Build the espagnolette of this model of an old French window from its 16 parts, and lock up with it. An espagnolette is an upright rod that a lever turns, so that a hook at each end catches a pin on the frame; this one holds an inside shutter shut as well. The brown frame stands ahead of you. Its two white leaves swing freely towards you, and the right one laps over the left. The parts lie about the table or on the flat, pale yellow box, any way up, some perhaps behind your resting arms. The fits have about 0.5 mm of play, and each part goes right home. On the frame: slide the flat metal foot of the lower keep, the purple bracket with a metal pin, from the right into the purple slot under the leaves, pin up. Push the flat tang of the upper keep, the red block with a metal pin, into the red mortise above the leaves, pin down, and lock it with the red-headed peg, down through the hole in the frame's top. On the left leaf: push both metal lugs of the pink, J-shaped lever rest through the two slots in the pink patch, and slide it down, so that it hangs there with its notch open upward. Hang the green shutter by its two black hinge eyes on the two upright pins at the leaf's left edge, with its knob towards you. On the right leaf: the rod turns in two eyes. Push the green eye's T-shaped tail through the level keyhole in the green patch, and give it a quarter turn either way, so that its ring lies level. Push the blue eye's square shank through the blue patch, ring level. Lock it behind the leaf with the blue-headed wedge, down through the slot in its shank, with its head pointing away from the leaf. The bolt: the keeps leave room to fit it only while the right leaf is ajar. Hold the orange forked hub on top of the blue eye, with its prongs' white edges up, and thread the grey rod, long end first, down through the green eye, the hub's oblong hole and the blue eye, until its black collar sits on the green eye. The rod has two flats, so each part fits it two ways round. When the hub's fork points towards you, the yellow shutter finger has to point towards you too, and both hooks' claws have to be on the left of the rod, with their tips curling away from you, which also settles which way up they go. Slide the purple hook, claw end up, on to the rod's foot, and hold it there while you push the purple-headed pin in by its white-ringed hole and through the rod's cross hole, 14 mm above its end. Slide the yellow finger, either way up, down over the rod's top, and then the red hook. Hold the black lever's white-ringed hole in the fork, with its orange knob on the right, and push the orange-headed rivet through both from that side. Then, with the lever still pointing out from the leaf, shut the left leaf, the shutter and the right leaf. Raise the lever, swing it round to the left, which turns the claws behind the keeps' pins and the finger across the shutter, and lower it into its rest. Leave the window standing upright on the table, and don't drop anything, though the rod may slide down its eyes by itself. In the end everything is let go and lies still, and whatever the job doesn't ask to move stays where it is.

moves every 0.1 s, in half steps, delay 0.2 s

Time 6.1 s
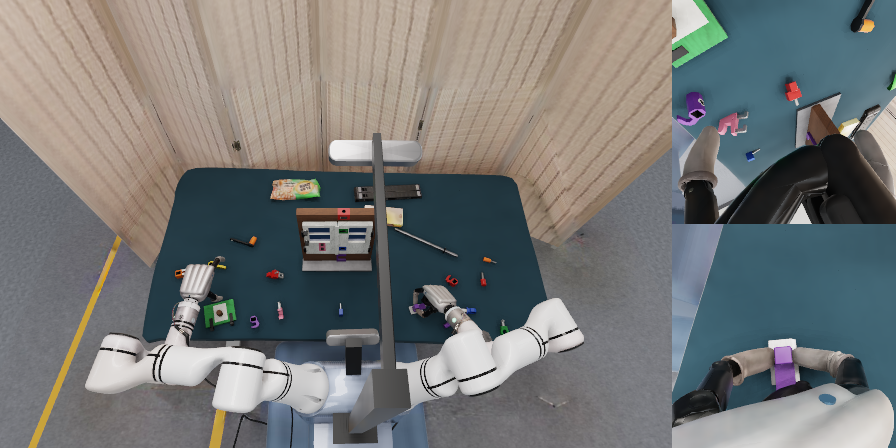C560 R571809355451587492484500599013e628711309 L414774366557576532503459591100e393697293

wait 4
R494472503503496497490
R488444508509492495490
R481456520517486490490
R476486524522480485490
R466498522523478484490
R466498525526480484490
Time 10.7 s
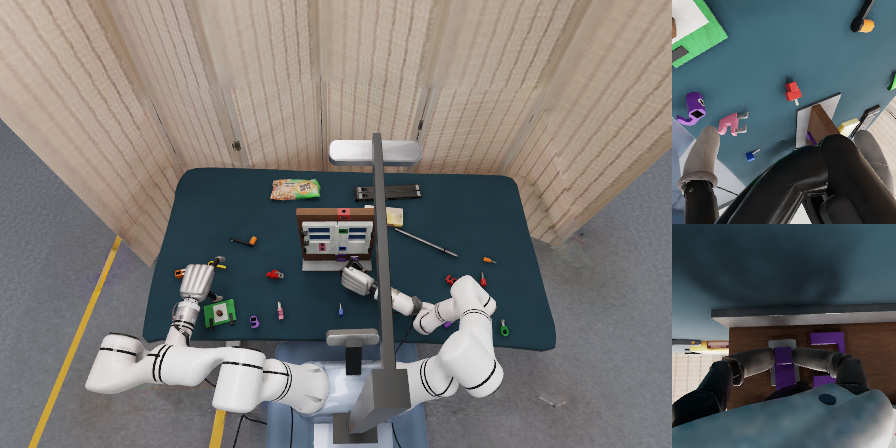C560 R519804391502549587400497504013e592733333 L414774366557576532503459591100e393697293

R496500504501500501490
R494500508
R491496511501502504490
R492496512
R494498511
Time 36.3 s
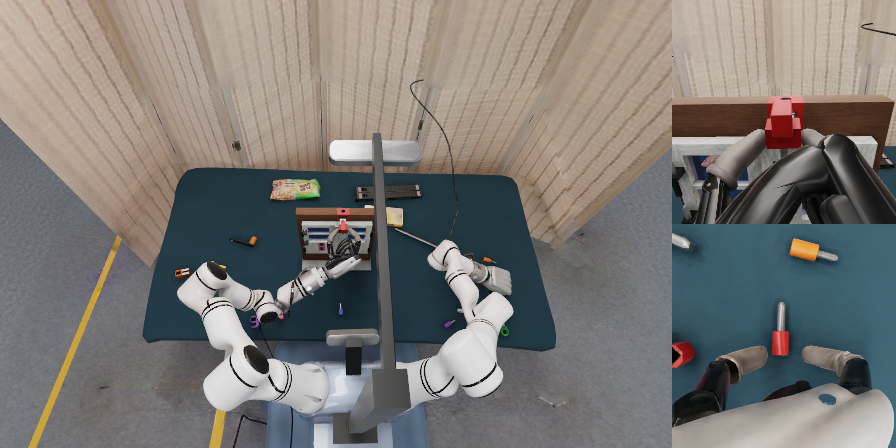C560 R635806377501597523599501490031e598738325 L509739389497501600600503503025e426711338

L500500503
L501502504
L501502504
L501502504
hold
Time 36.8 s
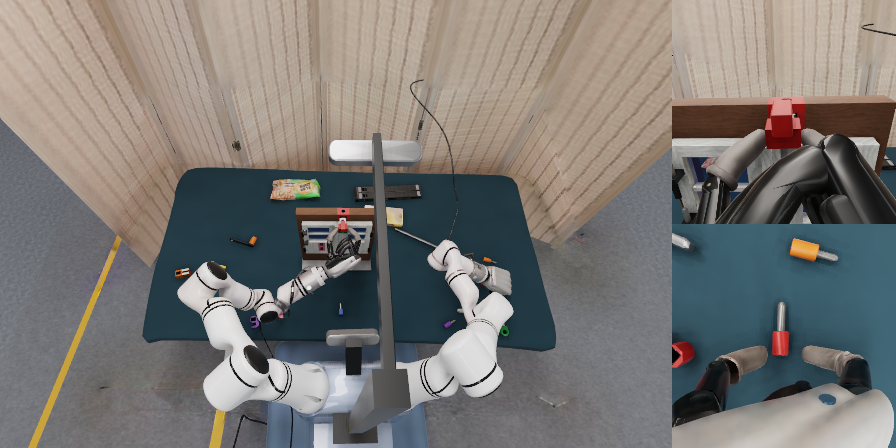C560 R635806377501597523599501490031e598738325 L509739390497501600600503503025e426711339

hold
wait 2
L501502501497500500490
L501502504
L501500504
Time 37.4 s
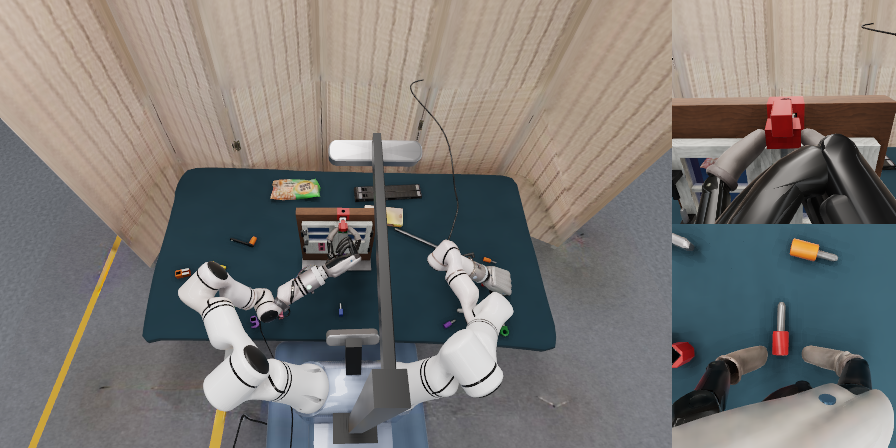C560 R635806377501597523599501490031e598738325 L509739390497501600600503503025e426711339

L500498506
L500500506
L500500506
L500500506
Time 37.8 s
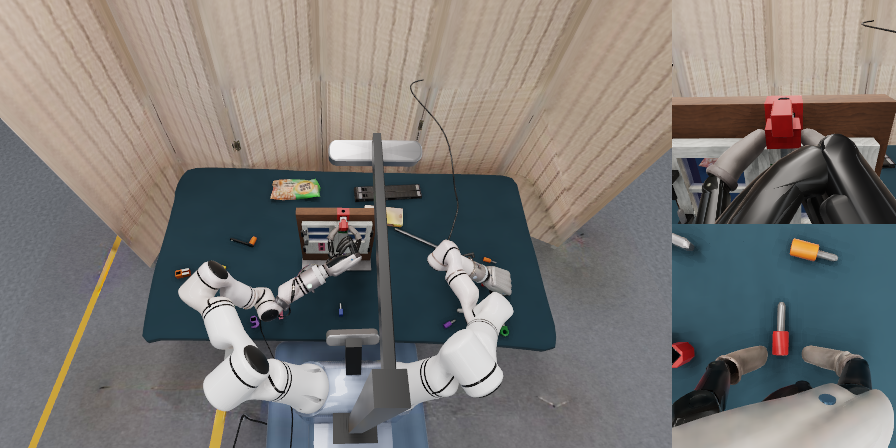C560 R635806377501597523599501490031e598738325 L509739391497502600600503503025e426711339

L498500504
L498500504
L500498506
L500498508
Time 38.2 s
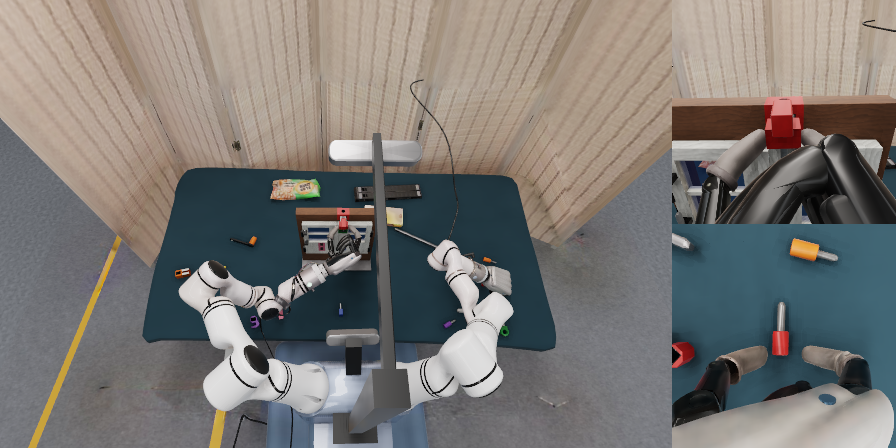C560 R635806377501597523599501490031e598738325 L509740392497502600600503503025e427711339

L499500511
L499500511
L501498510
L499498511
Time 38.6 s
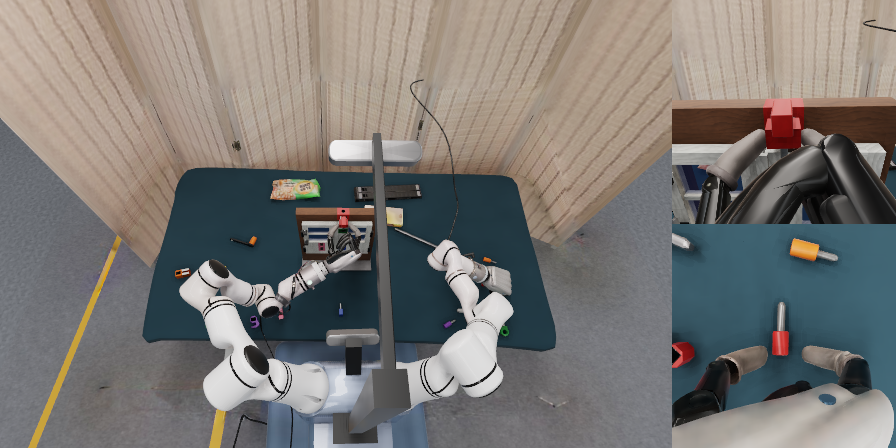C560 R635806377501597523599501490031e598738325 L509739394497502600600503503025e427711339

L499498511
L501500507
L500500503
L500498503
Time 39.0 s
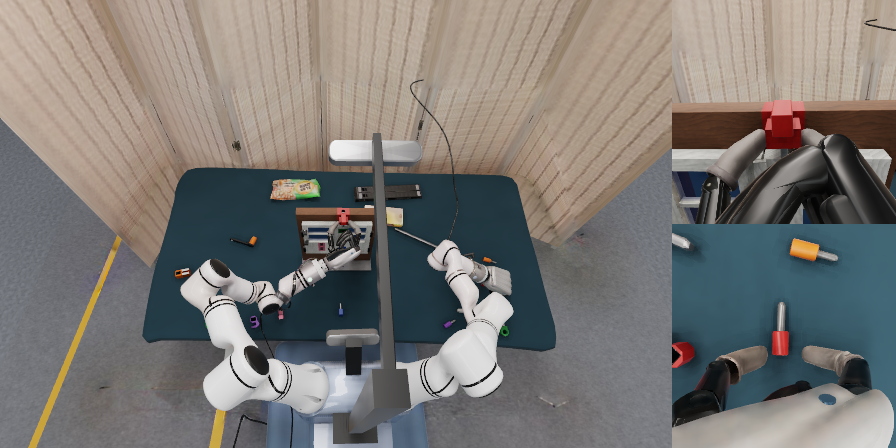C560 R635806377501597523599501490031e598738325 L509739396497502600600503503025e428710340

L501498504
L500498506
L500500500
L500500500
